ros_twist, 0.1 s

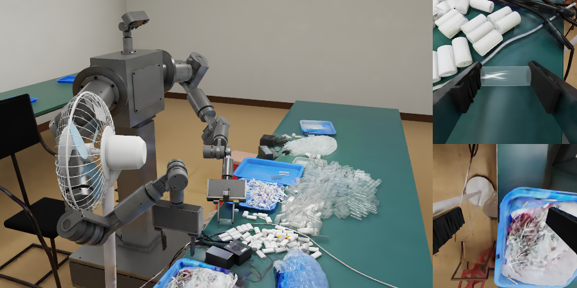R 407 -532 83, 0 -1 -100, 100 3 0, 96. L 465 -204 28, 19 -67 -72, -96 -27 0, 49. Camera 936 -1617 900, -32 88 -34, 94 34 0

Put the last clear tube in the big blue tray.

right_twist: {linear: {x: 0.000, y: 0.000, z: 0.000}, angular: {x: 0.00, y: 0.00, z: 0.00}}
right_gripper: {position: 0.096}
left_twist: {linear: {x: -0.005, y: 0.020, z: 0.177}, angular: {x: 0.00, y: 0.00, z: 0.00}}
left_gripper: {position: 0.040}
